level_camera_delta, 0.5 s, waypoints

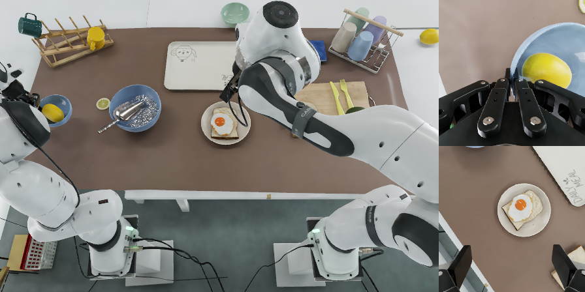R 26 770 538, -25 95 18, 58 0 81, 87. L -708 1016 627, 18 98 -3, 98 -19 -11, 6. Camera 1129, -2 91 42, 100 2 0

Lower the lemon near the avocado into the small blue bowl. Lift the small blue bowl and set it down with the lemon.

R500500500500500500501 L501565506501498497494
